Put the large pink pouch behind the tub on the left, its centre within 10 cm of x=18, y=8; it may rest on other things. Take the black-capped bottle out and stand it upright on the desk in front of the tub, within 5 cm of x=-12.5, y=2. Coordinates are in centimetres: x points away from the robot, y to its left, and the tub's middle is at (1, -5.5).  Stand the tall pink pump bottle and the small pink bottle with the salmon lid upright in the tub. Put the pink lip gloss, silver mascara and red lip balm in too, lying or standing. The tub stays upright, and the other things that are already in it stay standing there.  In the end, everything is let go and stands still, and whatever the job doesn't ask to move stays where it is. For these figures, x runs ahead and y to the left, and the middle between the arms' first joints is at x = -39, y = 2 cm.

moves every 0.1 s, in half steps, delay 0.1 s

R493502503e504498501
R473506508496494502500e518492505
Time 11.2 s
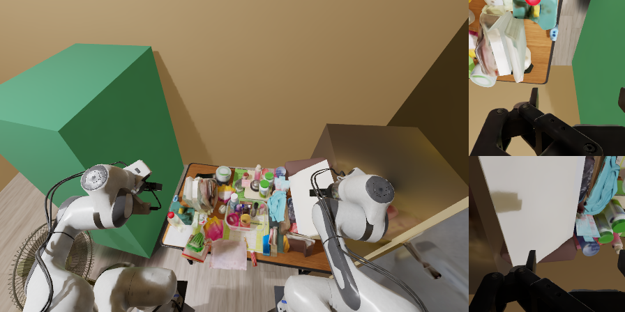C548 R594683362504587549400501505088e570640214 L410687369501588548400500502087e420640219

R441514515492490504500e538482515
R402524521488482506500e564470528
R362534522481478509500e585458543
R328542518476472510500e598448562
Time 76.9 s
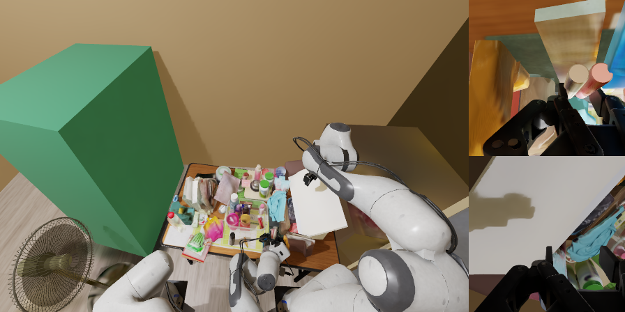C548 R594703390499600501420500440054e591614272 L558776355528558577405505531031e489680236

L497500500500498500468
Le498500499
L496502502e500500500
L494502505
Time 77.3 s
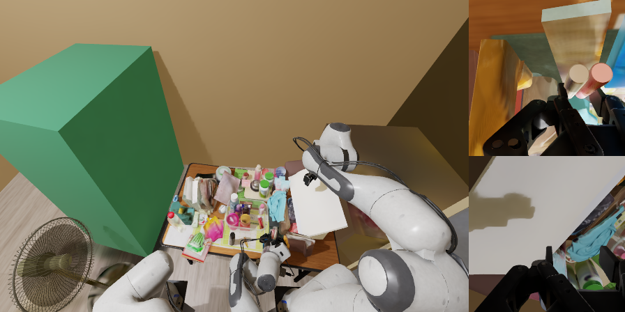C548 R594703390499600501420500440054e591614272 L559775355528557577405506531031e489680235

L492500504
L496502502
L500504497
L502502497
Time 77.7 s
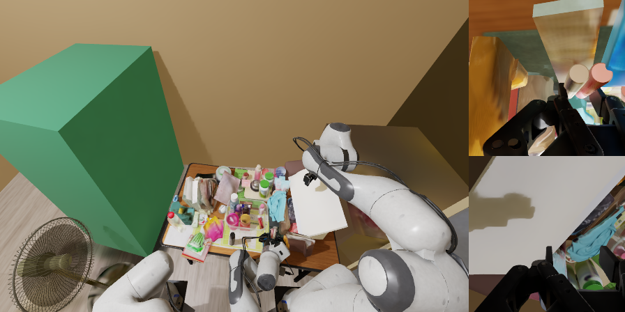C548 R594703390499600501420500440054e591614272 L557775356527558577405505530031e489680235

hold
L492464477
L481428455
L459398447488496506490e423402446
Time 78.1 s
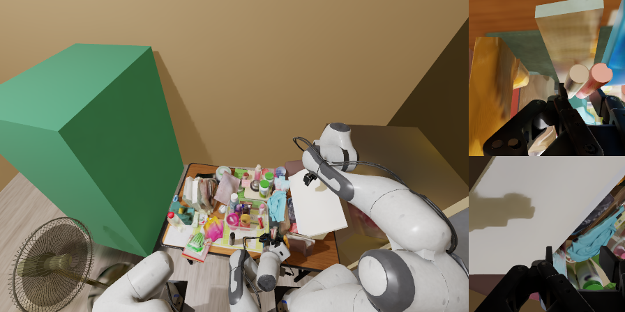C548 R594703390499600501420500440054e591614272 L557772355527557578405504530031e485678232

L437384441474492513490e404366452
L425396457460482516490
L422414475451474514490
L433442492448470512490
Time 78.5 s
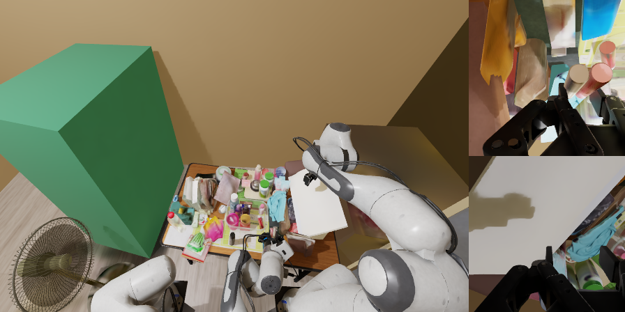C548 R594703390499600501420500440054e591614272 L550753349518565574402503521031e475668224

L447460506450466509490
L459474513453464504490
L472478515456462501490
L484482516460460498490
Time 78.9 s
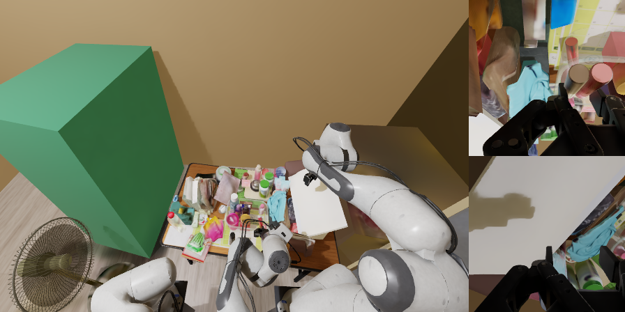C548 R594703390499600501420500440054e591614272 L542746350504579562400503503031e471658226

L492482519461460497490
L497484522463458493490
L500486524465456490490
L502490526466456489490
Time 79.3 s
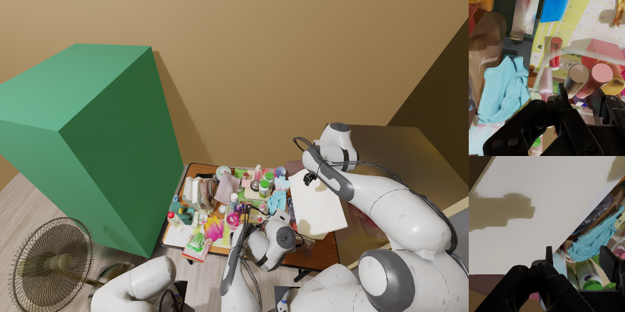C548 R594703390499600501420500440054e591614272 L538741354492588546403503476031e474654232

L504492525468456487490
L506492526470456484490
L509492526471454482490
L510494524474454482490
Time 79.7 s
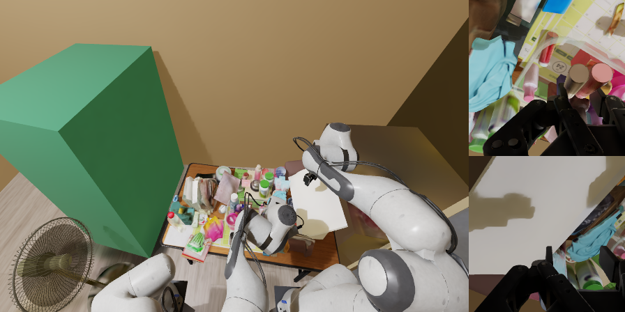C548 R594703390499600501420500440054e591614272 L535739358487593533412505452031e479651240

L513496524473454479490
L515498523476454478490
L517500524476454476490
L519500525477454474490
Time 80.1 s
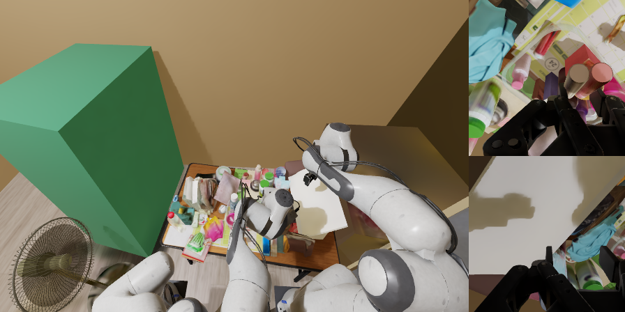C548 R594703390499600501420500440054e591614272 L533738362486596524426506433031e481649246

L520500527478454475490
L520500527480452473490
L523502526480452473490
L523506526480454473490
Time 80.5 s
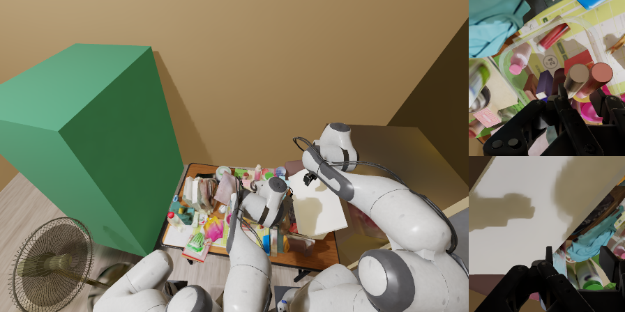C548 R594703390499600501420500440054e591614272 L532738366490598515447507415031e484648252

L523510526480454473490
L523526526480454473490
L523540523480454473490
L523566519481462475490
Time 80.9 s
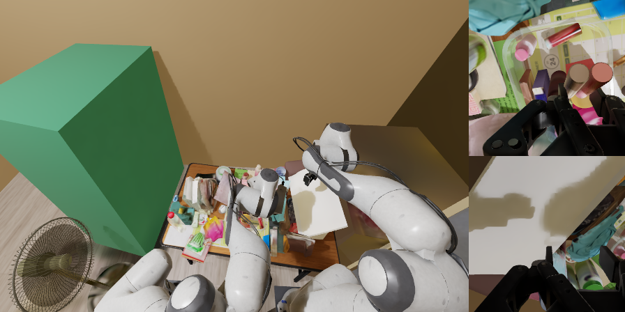C548 R594703390499600501420500440054e591614272 L531741370497600506475505403031e486648259

L524582514485468477490
L525584510489476480490e524520542
L524588512493486485490e526528533
L521584515498494489490
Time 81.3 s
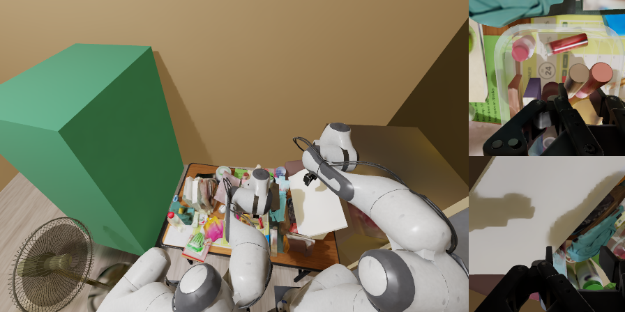C548 R594703390499600501420500440054e591614272 L532752370503600498491498400031e489651263

L519578518503500492490
L518566520505502493490
L518554520506504492490
L519546518504506491490
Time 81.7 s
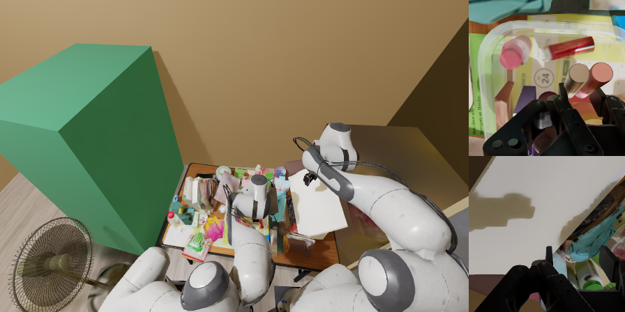C548 R594703390499600501420500440054e591614272 L532762369503600498494498400031e492655265

L519538518504506491490
L518532520502508490490
L518528520502508490490
L519528521502508490490
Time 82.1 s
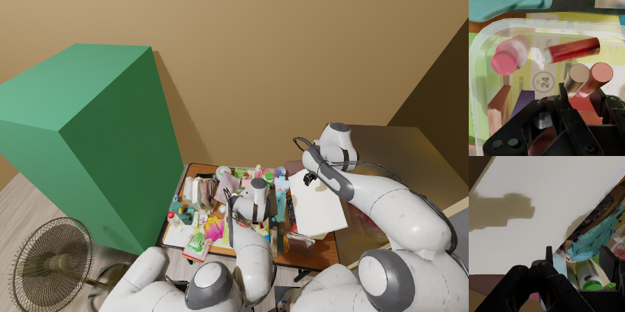C548 R594703390499600501420500440054e591614272 L531767369503600498495498400031e493657265

L519528521502508490490
L521528519504510491490
L521522519504510491490
L523516519504510491490
